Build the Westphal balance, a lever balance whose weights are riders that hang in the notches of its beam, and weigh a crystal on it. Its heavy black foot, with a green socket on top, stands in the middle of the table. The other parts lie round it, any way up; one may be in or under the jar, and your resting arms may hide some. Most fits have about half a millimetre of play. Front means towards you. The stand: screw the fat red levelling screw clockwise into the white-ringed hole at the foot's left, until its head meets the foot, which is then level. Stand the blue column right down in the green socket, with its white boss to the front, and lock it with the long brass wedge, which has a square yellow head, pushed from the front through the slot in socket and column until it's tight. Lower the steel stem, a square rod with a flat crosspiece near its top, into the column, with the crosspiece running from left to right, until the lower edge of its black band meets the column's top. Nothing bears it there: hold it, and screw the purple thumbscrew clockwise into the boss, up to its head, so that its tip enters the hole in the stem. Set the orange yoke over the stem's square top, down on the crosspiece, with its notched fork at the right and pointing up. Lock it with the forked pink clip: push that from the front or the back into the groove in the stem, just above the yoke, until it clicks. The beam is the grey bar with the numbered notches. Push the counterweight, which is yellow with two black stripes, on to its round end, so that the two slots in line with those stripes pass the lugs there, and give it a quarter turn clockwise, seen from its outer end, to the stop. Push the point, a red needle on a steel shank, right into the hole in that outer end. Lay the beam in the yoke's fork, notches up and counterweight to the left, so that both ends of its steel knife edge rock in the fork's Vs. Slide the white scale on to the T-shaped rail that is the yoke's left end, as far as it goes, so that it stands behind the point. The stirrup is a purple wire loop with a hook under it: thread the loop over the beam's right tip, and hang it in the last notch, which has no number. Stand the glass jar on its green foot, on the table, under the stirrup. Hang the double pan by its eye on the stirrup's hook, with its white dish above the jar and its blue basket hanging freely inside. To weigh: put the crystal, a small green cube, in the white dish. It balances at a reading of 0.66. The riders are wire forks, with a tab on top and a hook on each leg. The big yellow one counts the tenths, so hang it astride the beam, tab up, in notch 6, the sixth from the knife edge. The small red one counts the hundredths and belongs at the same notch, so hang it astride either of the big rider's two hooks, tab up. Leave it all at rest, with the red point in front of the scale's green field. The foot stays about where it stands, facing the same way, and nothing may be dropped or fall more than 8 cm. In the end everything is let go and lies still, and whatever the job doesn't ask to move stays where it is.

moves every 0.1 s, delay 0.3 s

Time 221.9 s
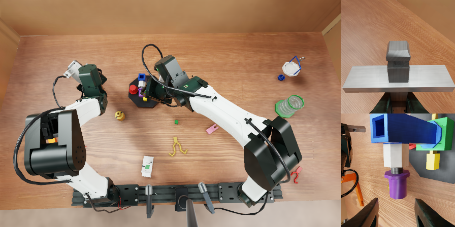C571 R477660323432570522572570498035 L412672354449544573572476565013

L498507503495504511490
L498491504499502507490
L498486505502501505490
L498486505503501504490
L498487505503501503490
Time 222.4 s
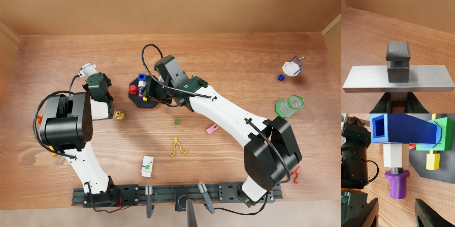C571 R477660323432570522572570498035 L412681359447532579583499556013

L498488505502501503490
L498489504502501502490
L498489504502501502490
L498489505502501502490
L498489505502501502490
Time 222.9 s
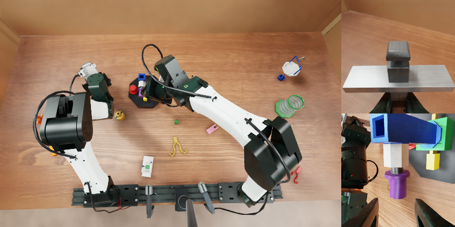C571 R477660323432570522572570498035 L412680359447531579583500556013

L498489505502501502490
L498489505502501502490
L498489505502501502490
L498489504502500502490
L498489504
L499489504
L498489504
L498489504503500501490
L498489504503500501490
L498490504
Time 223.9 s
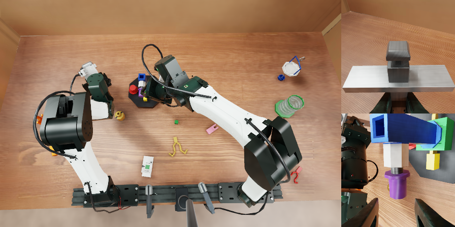C571 R477660323432570522572570498035 L412680359447531579583502555013

L499490504503500500490
L499489504503500500490
L499489504503500500490
L498489504503500500490
L498489504503500500490
L499489504503500500490
L499489505503500500490
L499489504503500500490
L499489505503500500490
L499492503
L499495502502500500490
L499496502
L499495502
L499495502
L499495502
L499495502
L499496502
L499496502
L500497502
L500497501
L500497501
L500497501
L500497501
L499497501
L499497501
L500498501
L500497501
L500498501
L500498501
L500498501
L500498501
L500498501
L500498501
L500498501
L500498501
L500498501
L500498501
L499496502
L499495502
L499493503
L499492504502500500490
L500492504
L500492504
L500492503
L499492503
L499492503
L500492503
L500492503
L500492503
L499492503
L499492503
L500493503
L500493503
L500493502
L500493502
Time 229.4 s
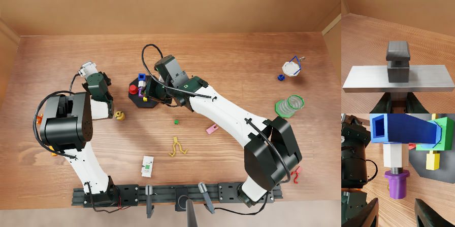C571 R477660323432570522572570498035 L412679360447530579583502555013

L500493502
L499493502
L499493502
L500493502
L500493502
L500493502
L500493502
L500493502
L499493502
L500494502
L500495501
L500496501
L500496501
L500499500
L500502500
L500503500
L500506500
L500510499
L500512499
